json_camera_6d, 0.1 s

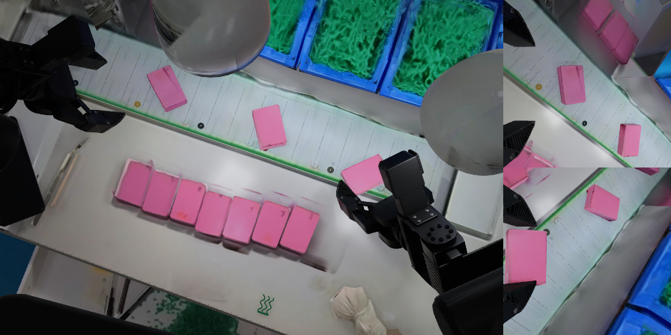R 181 14 978, -27 -40 88, 90 -43 8, 67. L -217 -119 970, 50 0 87, 35 92 -20, 89. Camera 998, 0 -22 -98
{"right": {"position": [0.181, 0.014, 0.978], "rotation": [-0.340, -0.810, -0.477, 0.901, -0.427, 0.083], "gripper": 0.067}, "left": {"position": [-0.217, -0.119, 0.970], "rotation": [0.792, -0.403, -0.458, 0.351, 0.915, -0.198], "gripper": 0.089}}

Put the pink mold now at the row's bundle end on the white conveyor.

{"right": {"position": [0.191, -0.008, 0.986], "rotation": [-0.286, -0.831, -0.477, 0.929, -0.363, 0.075], "gripper": 0.026}, "left": {"position": [-0.217, -0.119, 0.970], "rotation": [0.792, -0.403, -0.458, 0.352, 0.915, -0.198], "gripper": 0.090}}
